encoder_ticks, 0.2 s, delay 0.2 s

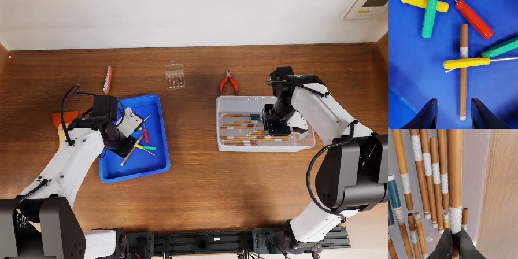R joints 3 109 81 -66 -1 94, 332 -230 81, -9 2 -100, -100 3 9, 7. L joints -1 89 57 -46 0 33, 305 246 75, 17 -1 -98, -54 -83 -9, 29. Camera 67 30 794, 37 -2 -93, -3 -100 1
2083,3292,2966,1298,2031,3118,7,2037,3061,2697,1530,2047,2425,29

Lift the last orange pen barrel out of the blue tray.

2084,3361,2962,1298,2033,3118,0,2039,3159,2700,1559,2057,2426,30
